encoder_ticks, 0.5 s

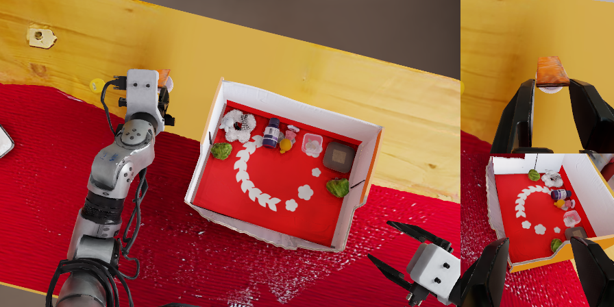R joints 2 -77 -24 -8 46 6 75, 239 -203 197, 32 78 -54, 95 -29 15, 48. L joints -44 26 3 8 -38 54 26, 416 215 58, 79 14 -60, 18 -98 0, 27. Camera 162 3 857, 21 6 -98, 26 -96 0
2072,1173,1772,1954,2573,2119,2900,48,1543,2341,2077,2145,1611,2665,2341,27

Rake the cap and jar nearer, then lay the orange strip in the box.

2072,1173,1772,1954,2573,2119,2900,48,1608,2280,2209,1855,1539,2920,2459,0
